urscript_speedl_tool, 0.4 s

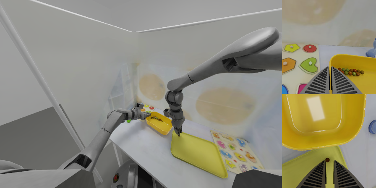R 297 549 406, 31 95 0, 71 -23 66, 19. L 87 538 604, 66 49 57, 71 -17 -68, 4. Base. Camera 592, 0 46 89, 100 0 0

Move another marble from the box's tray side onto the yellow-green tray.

speedl(in_tool([0.047, 0.031, -0.135, -0.06, 0.12, -0.03]), a=5) # right
rq_move(216) # right
speedl(in_tool([0.000, 0.000, 0.000, 0.00, 0.00, 0.00]), a=5) # left
rq_move(255) # left
set_base([0.000, 0.000, 0.000])
